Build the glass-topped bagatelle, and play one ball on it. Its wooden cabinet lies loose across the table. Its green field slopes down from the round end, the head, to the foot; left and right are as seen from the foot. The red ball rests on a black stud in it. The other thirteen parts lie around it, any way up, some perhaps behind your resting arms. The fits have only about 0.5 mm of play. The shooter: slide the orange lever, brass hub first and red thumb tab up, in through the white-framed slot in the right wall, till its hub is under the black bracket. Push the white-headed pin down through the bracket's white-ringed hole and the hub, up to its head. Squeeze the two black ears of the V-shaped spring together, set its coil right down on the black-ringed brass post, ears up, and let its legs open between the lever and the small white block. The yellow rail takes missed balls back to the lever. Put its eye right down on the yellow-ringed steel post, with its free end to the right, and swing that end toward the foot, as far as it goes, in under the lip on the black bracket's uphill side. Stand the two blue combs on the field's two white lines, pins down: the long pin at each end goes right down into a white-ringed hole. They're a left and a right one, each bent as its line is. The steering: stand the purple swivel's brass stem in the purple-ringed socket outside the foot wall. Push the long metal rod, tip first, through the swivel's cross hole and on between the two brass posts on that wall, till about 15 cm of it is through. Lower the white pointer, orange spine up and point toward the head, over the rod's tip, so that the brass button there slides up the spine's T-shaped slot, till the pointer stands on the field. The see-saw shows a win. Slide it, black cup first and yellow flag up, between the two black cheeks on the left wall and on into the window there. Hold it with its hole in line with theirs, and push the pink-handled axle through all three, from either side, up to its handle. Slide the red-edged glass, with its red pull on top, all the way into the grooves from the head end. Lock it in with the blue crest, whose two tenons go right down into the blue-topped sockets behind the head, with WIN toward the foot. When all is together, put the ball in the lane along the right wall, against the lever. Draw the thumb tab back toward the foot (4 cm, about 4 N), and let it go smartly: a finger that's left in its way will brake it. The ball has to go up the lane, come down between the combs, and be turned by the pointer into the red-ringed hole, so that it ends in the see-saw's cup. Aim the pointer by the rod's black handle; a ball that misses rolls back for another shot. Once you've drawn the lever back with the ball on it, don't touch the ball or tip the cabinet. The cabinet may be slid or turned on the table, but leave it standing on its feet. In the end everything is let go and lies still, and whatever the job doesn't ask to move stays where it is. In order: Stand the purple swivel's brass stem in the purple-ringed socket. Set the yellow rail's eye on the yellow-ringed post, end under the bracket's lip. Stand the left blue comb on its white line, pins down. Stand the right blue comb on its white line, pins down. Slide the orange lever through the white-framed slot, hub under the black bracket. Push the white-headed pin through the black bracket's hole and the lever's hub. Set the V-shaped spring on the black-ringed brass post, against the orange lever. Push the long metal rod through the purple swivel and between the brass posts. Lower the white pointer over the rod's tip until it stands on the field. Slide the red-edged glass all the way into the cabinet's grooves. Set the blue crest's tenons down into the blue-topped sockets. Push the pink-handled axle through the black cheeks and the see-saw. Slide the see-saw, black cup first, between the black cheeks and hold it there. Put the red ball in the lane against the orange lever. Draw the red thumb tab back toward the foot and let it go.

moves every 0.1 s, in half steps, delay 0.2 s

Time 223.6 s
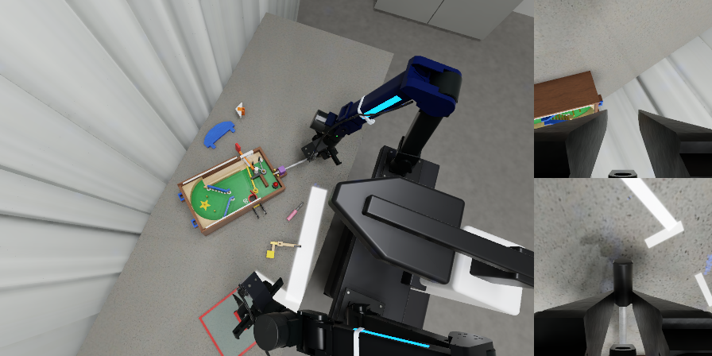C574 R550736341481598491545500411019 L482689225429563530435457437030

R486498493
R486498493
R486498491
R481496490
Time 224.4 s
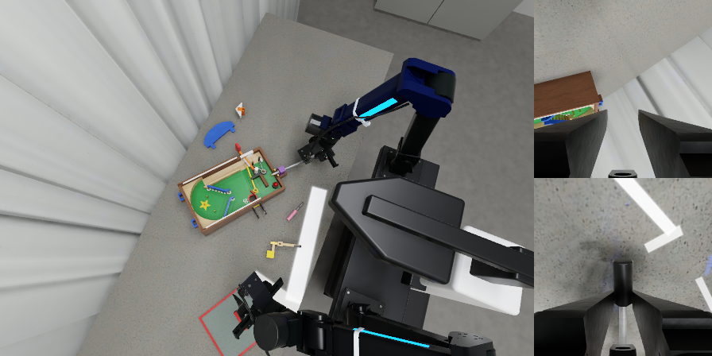C574 R548736339486599493544500410019 L482689225429563530435457437030

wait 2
R496500500500500500508
R495498498
R492498497
R487498494
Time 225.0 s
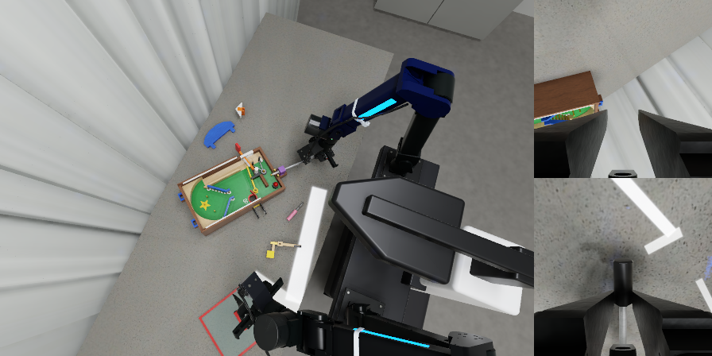C574 R548736339487599494544500410019 L482689225429563530435457437030

R482496492
R477496490
R477496492497500508500
R472494490495498509500
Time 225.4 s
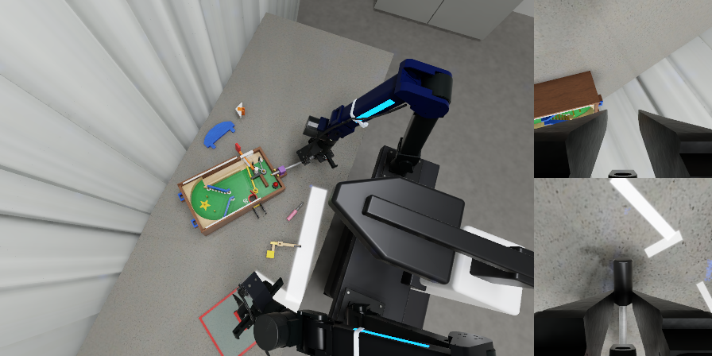C574 R548736339490599495543500410019 L482689225429563530435457437030

R467492487496498510500
R466492485496498510500
R500500500500500500500
hold
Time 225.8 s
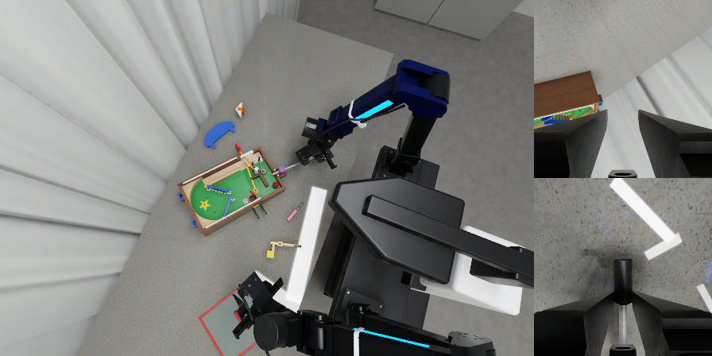C574 R548736339492600496543500410019 L482689225429563530435457437030

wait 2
R498496501
R500492500
R500492500
R502494499
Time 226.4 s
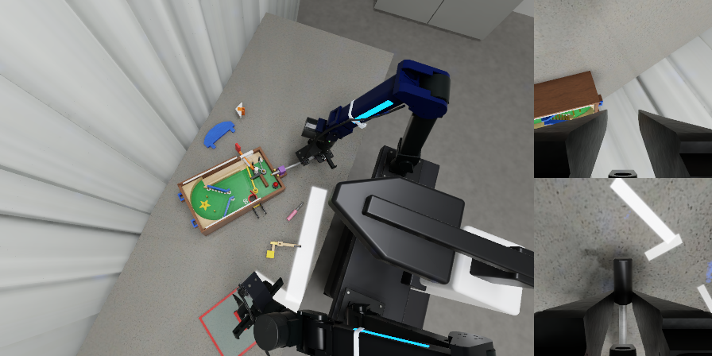C574 R548736339491600497543501410019 L482689225429563530435457437030

R499496496
R496496495
R491496495
R489496494
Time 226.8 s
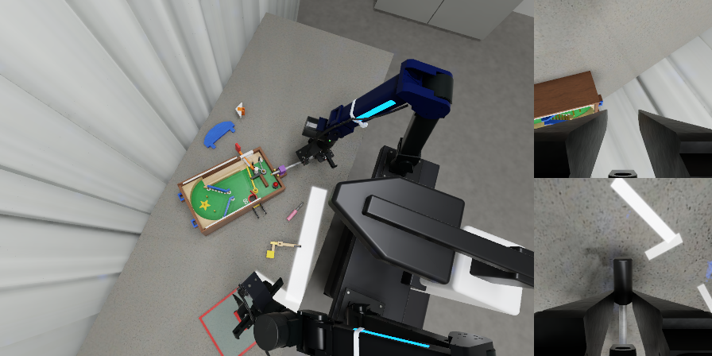C574 R548735339491600496543501410019 L482689225429563530435457437030

R486498493
R488498492499502503500
R486498491
R484498491497502503500
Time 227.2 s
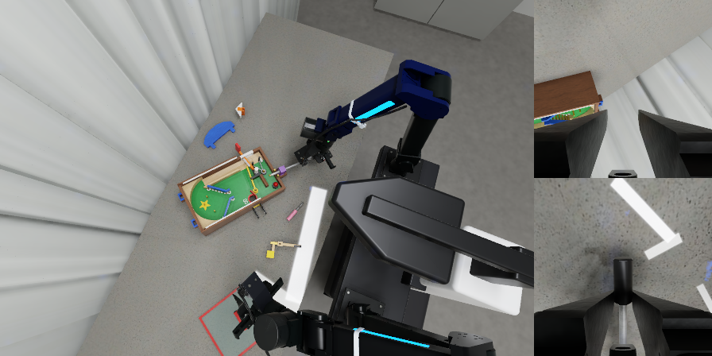C574 R547735338491600496543500410019 L482689225429563530435457437030

R486498493
R486496493
R484496491498500505500
R484498493
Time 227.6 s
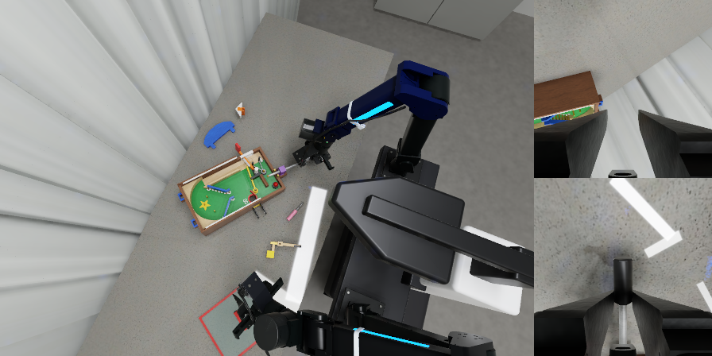C574 R545735337490599495543500410019 L482689225429563530435457437030

R484498491
R478496489
R478496487498500505500
R478496489496500506500
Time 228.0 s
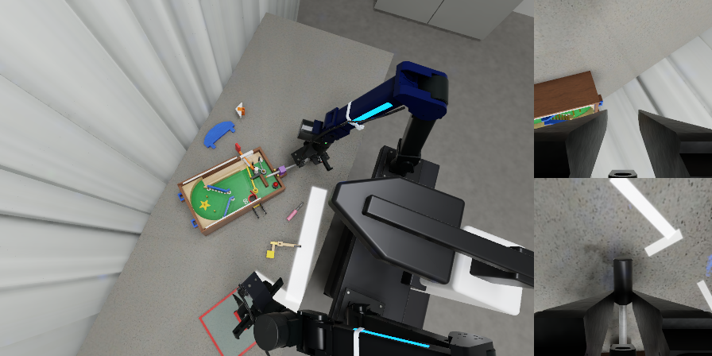C574 R543735336489599495543500410019 L482689225429563530435457437030

R476496488496500506500
R475496486496500506500
R475496486496502506500
R475494486496500506500
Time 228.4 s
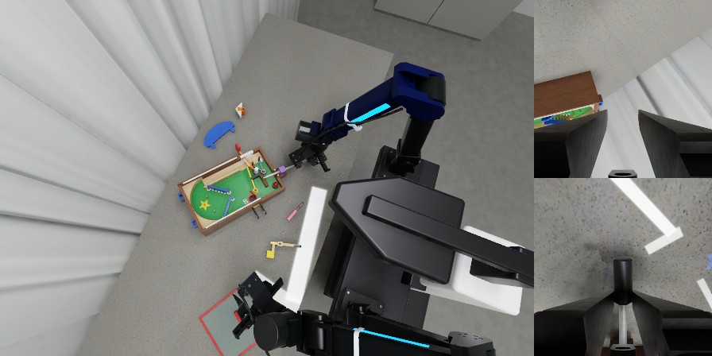C574 R541734335488599495543500410019 L482689225429563530435457437030

R475494486496500506500
R473494487497500508500
R475494486497500508500
R476494488496500506500
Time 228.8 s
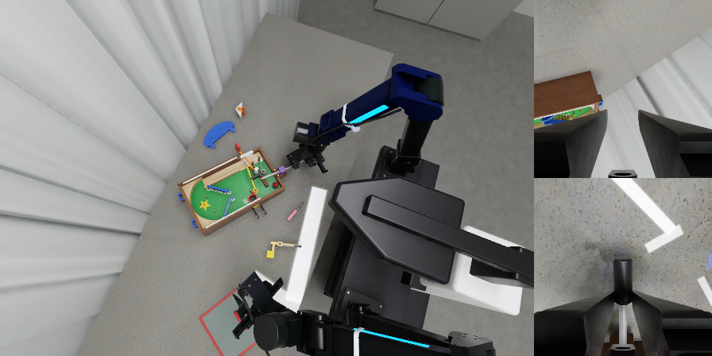C574 R539734334487599494542500409019 L482689225429563530435457437030

R471494488495498509500
R471494486495500509500
R470494484495500509500
R468494485495500509500
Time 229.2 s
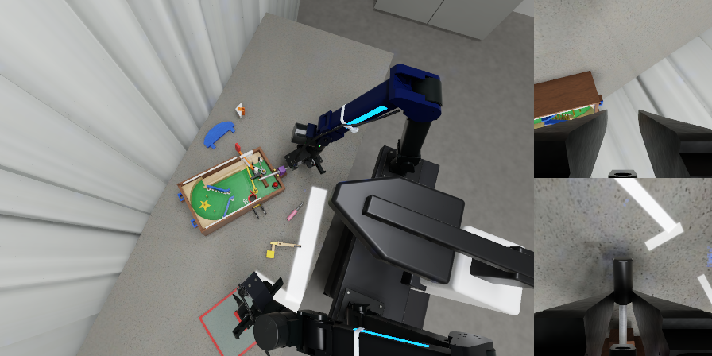C574 R537734333486599494542500409019 L482689225429563530435457437030

R468494485495498509500
R465492484496498510500
R465492484496500510500
R465492482496500510500
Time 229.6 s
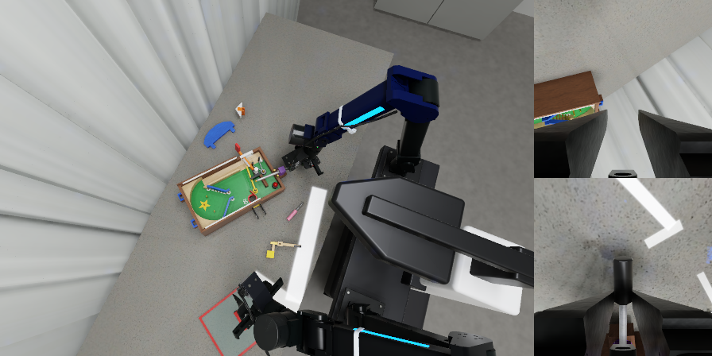C574 R535734331485599493541500409019 L482689225429563530435457437030

R462492481494498511500
R500500500500500500500
hold
hold
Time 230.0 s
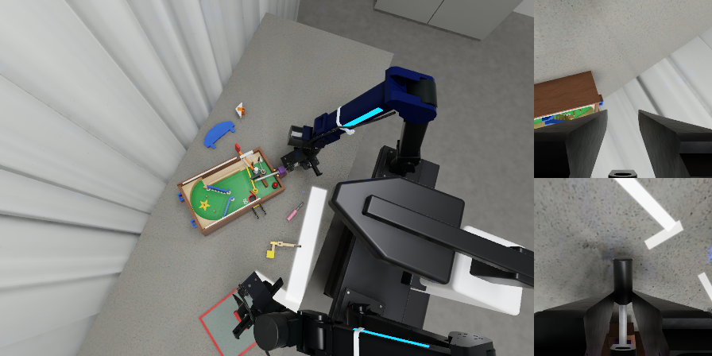C574 R534734331487599494541500409019 L482689225429563530435457437030

hold
hold
R498496501501500497500
R500494500503500492500
R500494500503500492500
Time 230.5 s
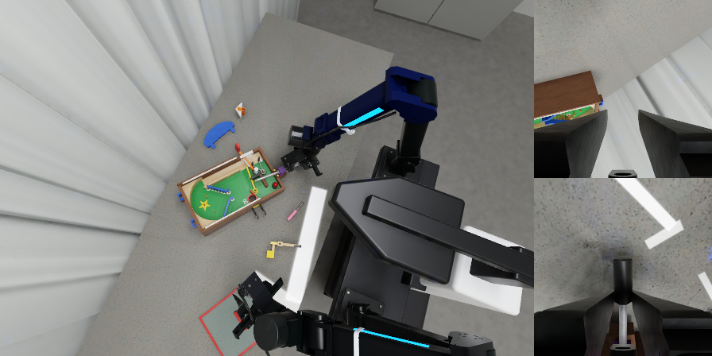C574 R534734331486599494541500409019 L482689225429563530435457437030

R500494500
R499496498
R497498497
R491498495
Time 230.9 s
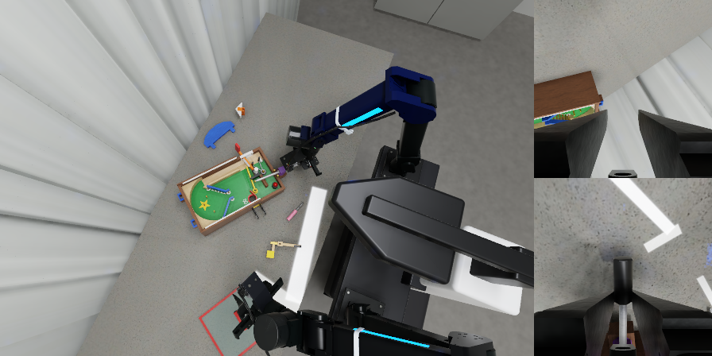C574 R534733331489599494541499409019 L482689225429563530435457437030

R489498494
R487498494
R487498494
R491500495
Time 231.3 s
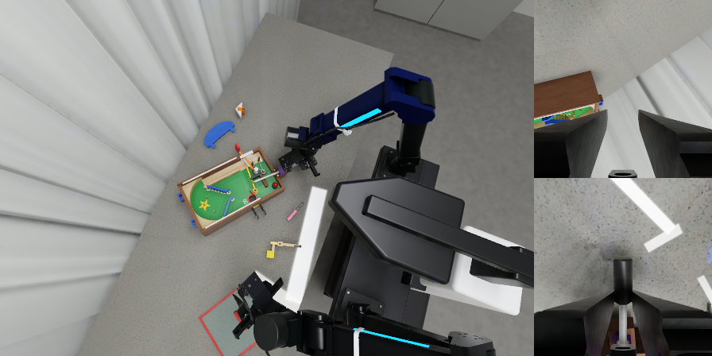C574 R532733330489599494541499409019 L482689225429563530435457437030

R491500495
R490498496
R491498495
R491498495
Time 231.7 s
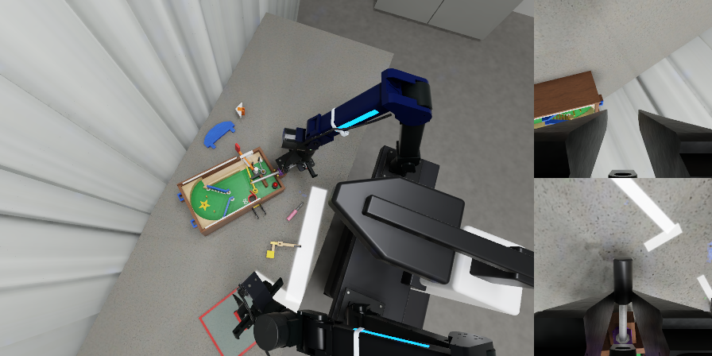C574 R530732329489599494541499409019 L482689225429563530435457437030

R490500496
R487500494
R489498494
R489498494
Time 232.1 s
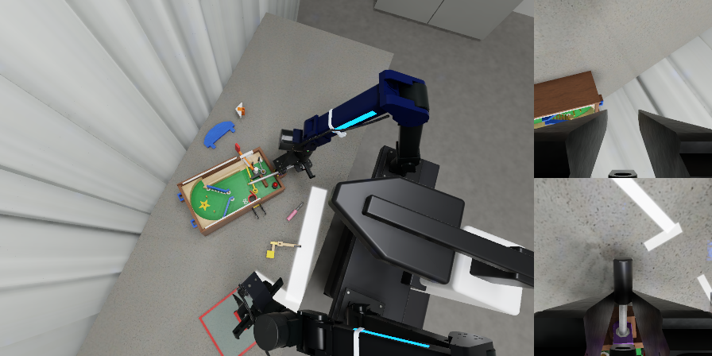C574 R528732328489599494541499409019 L482689225429563530435457437030

R490498496
R487500494
R487500494
R490498496
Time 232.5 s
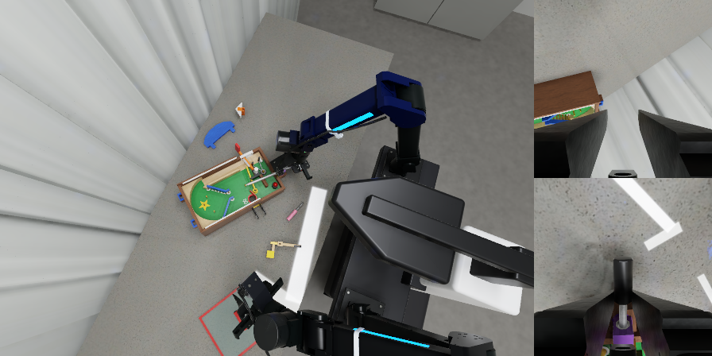C574 R525732327489599494541499409019 L482689225429563530435457437030

R497498497
R500500500
hold
hold
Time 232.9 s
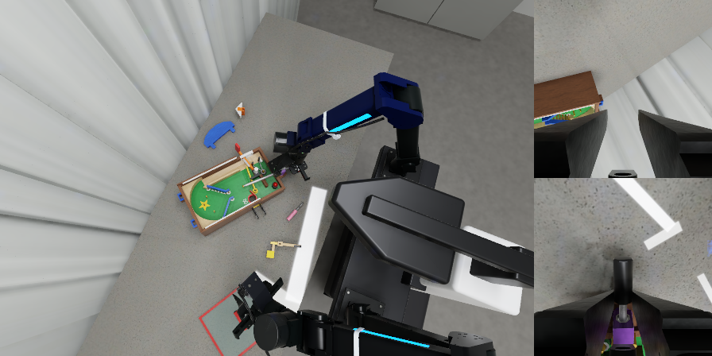C574 R524731326489599494541499409019 L482689225429563530435457437030

R500502500502502499514
R500502500502502499508
hold
hold
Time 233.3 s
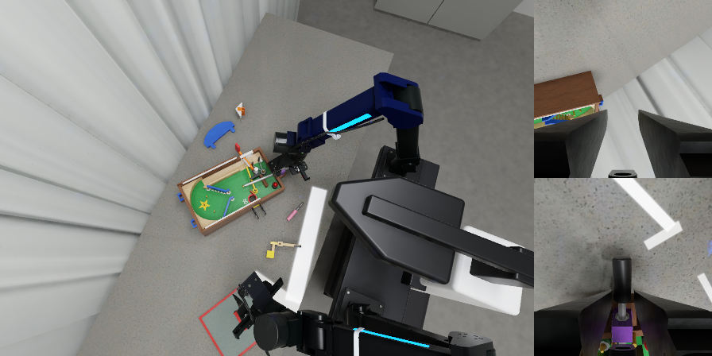C574 R523731326489599494541499409026 L482689225429563530435457437030

hold
hold
hold
hold
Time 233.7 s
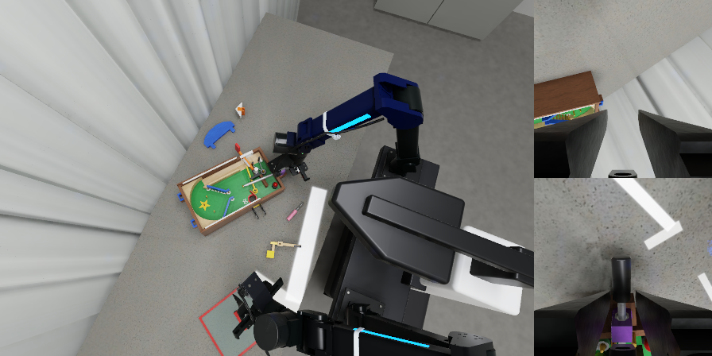C574 R523731326489599495541499409027 L482689225429563530435457437030

hold
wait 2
R503488501
R505476502
R503458507
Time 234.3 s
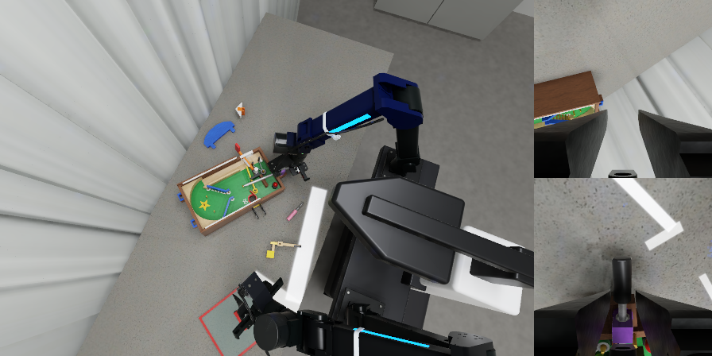C574 R524731326489599495540500409027 L482689225429563530435457437030

R500448511499502503500
R484462541494510513500
R468478566491516521500
R445496593488522530500
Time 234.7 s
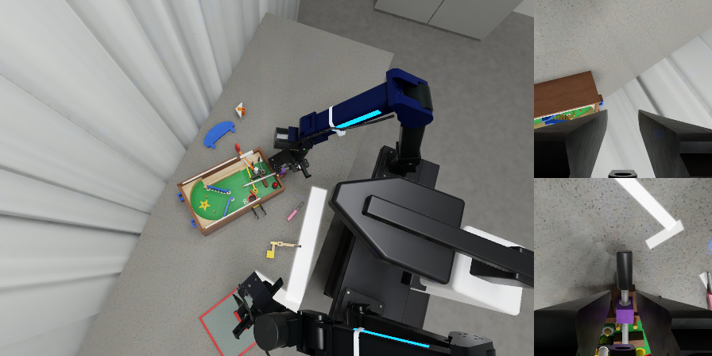C574 R523724328487599495539500408027 L482689225429563530435457437030

R429502604487524537500
R420506614487526544500
R420506612490524545500
R418504612493522546506
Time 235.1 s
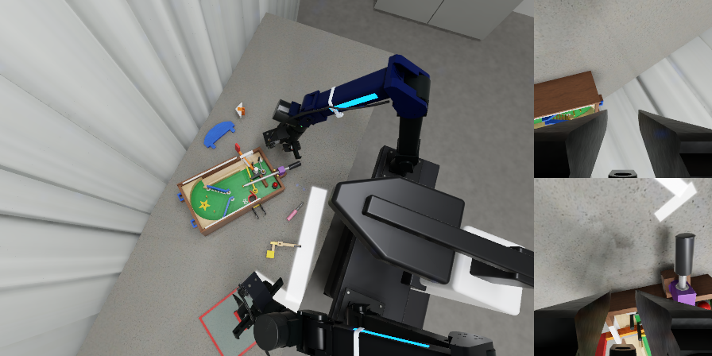C574 R514724346468595492522499403027 L482689225429563530435457437030

R418502612495522547506
R420502614497520546505
R420500614499520546500
R427504602501516540500
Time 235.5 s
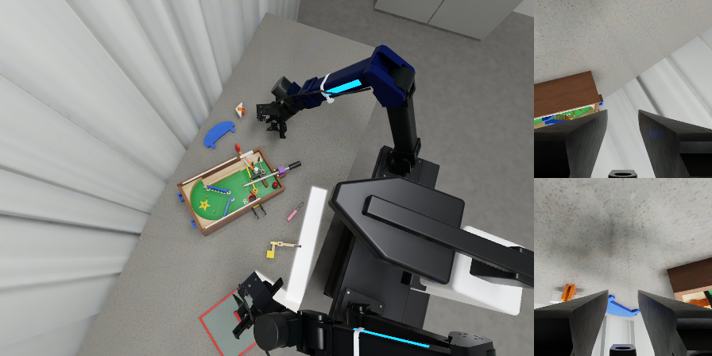C574 R499727368443582496506499400033 L482689225429563530435457437030

R432506589503514535500
R449514555503508523500
R462520528501504514500
R476514510501500508500
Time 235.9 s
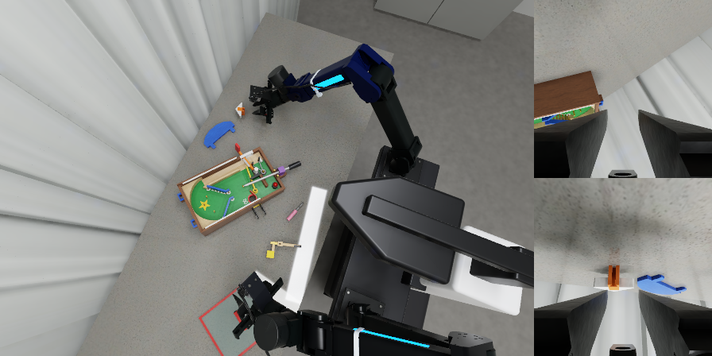C574 R486730387426568504495500400034 L482689225429563530435457437030

R486508503
R491498499
R494496500
R496498500
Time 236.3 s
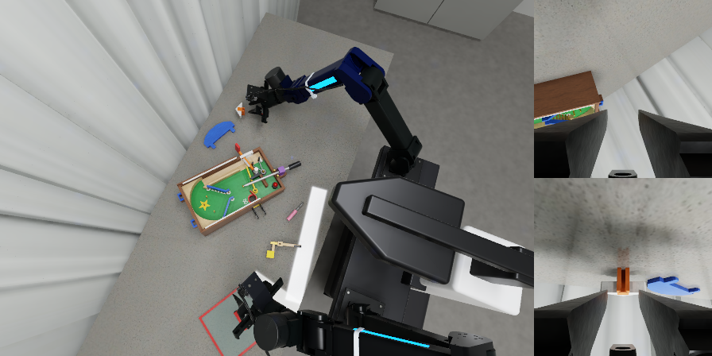C574 R483733389424565505494501400034 L482689225429563530435457437030

R496498500
R496498500
hold
hold
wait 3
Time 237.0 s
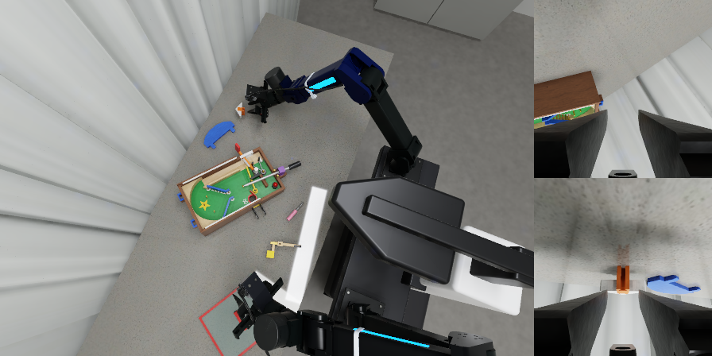C574 R482733389424564505494501400034 L482689225429563530435457437030

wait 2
R492508501
R483514500
R483518500497500499500
R487514501
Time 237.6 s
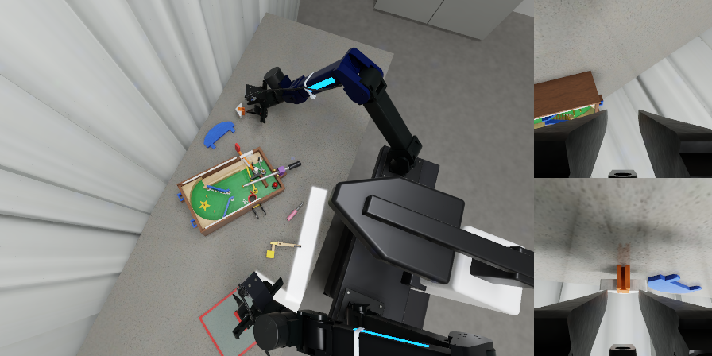C574 R481733389423564505494501400034 L482689225429563530435457437030

R492512501
R492512501
R491512499
R494510500
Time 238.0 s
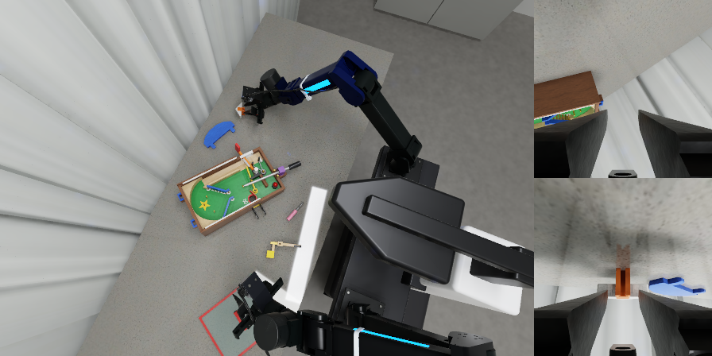C574 R478736389423563504495500400034 L482689225429563530435457437030

R496510501
R497510503
R499508503
R501504502
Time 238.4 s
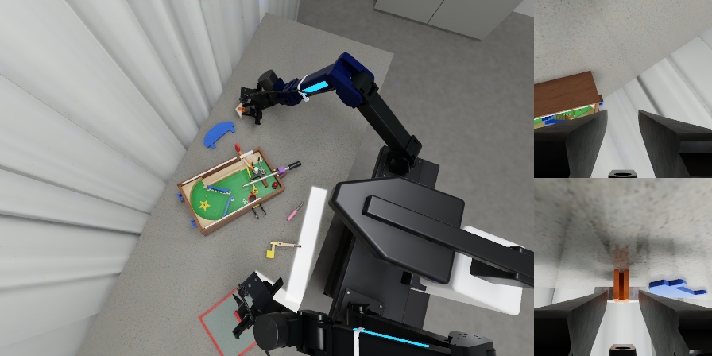C574 R476737389423563504495500400034 L482689225429563530435457437030

hold
R503504501
R503504501
hold
R503504501
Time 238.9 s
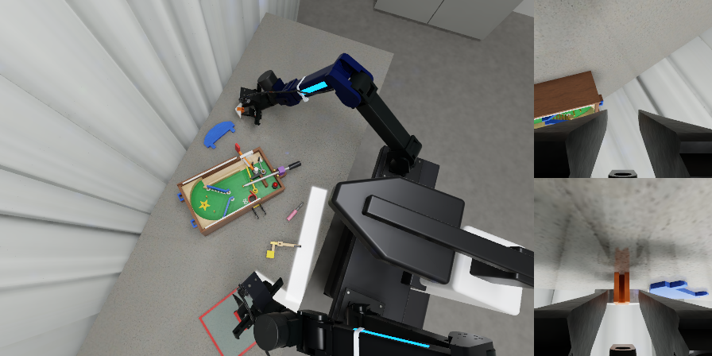C574 R476737389423564504495500400034 L482689225429563530435457437030

R503504501
R503502501
hold
hold
hold
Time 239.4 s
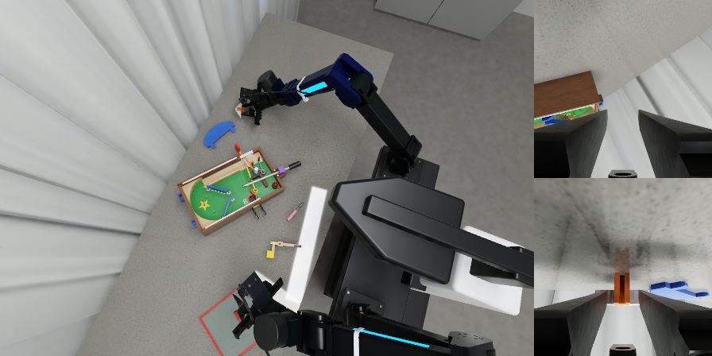C574 R476738389423564504494500400034 L482689225429563530435457437030

R503500501500500500466
R503500501500500500466
R501500502500500500481
R500500500500500500484
R502500499500500500484
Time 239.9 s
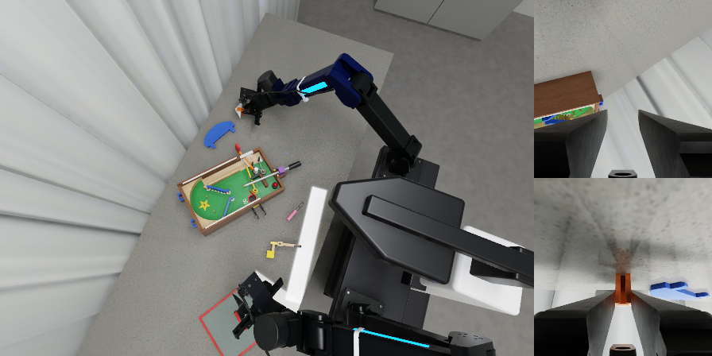C574 R476738389423564504494500400017 L482689225429563530435457437030

R501500502500500500484
R501496502
R502492499
R503494501
R501494502
R500494500
R501494502
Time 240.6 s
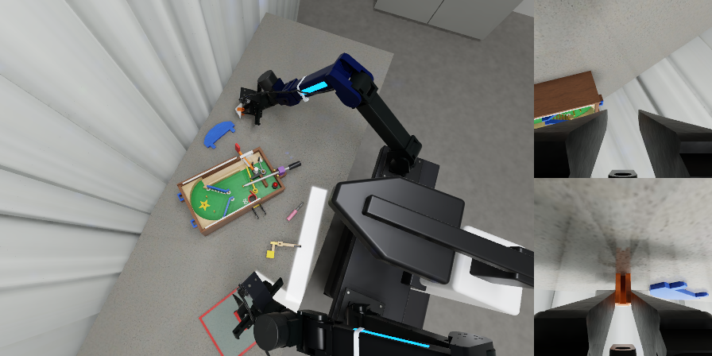C574 R476738389424564504494500400017 L482689225429563530435457437030

R499494503
R499494503
R499494503
R499494503
R499494503
R499494503
R499494503
R499494503
R499496503
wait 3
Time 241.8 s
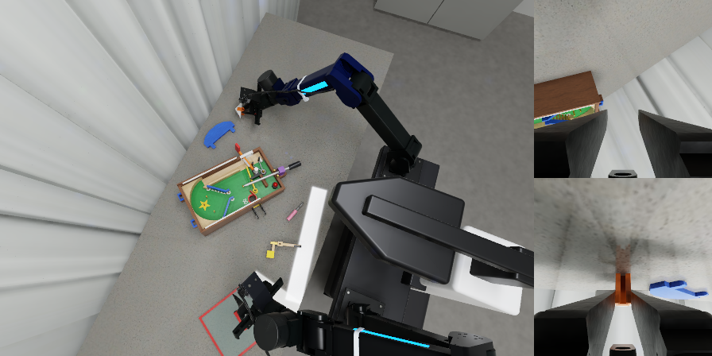C574 R476737389424564504494500400017 L482689225429563530435457437030

R500486500 L499500530505512502500
R500474500 L499502563511524506500
R503456492496502500490 L504500608520542512500
R505448481490504497490 L511498636523554515500
R508444445471512492490 L528492646528562517500
R510444412456520487490 L541490645530564516500
